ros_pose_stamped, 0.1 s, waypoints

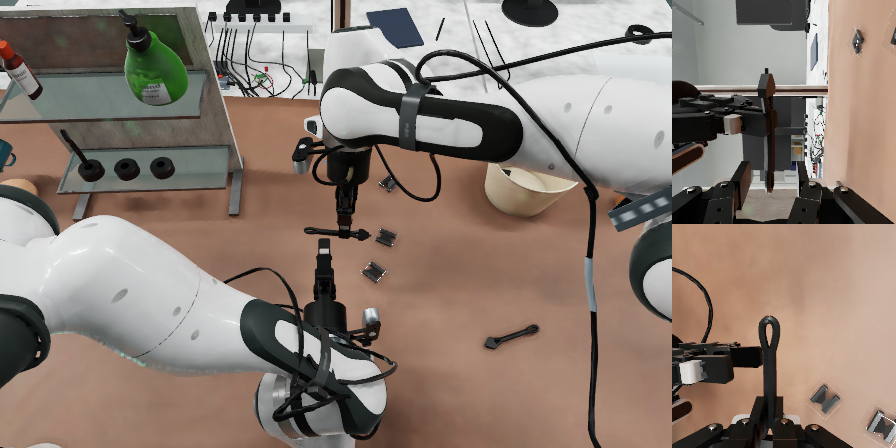R 430 -11 193, -42 2 -91, 91 -7 -42, 11. L 394 27 180, 100 4 -1, -1 0 -100, 43. Camera 14 2 887, 53 0 -85, 2 -100 1
right_pose: {position: {x: 0.4303, y: -0.0106, z: 0.1928}, orientation: {x: -0.715, y: -0.665, z: 0.148, w: 0.154}}
right_gripper: {position: 0.0112}
left_pose: {position: {x: 0.3938, y: 0.0270, z: 0.1803}, orientation: {x: -0.514, y: 0.494, z: -0.488, w: 0.504}}
left_gripper: {position: 0.0426}

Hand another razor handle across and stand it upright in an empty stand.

right_pose: {position: {x: 0.4324, y: -0.0079, z: 0.1953}, orientation: {x: -0.718, y: -0.663, z: 0.143, w: 0.156}}
right_gripper: {position: 0.0002}
left_pose: {position: {x: 0.3913, y: 0.0277, z: 0.1894}, orientation: {x: -0.507, y: 0.493, z: -0.494, w: 0.506}}
left_gripper: {position: 0.0415}
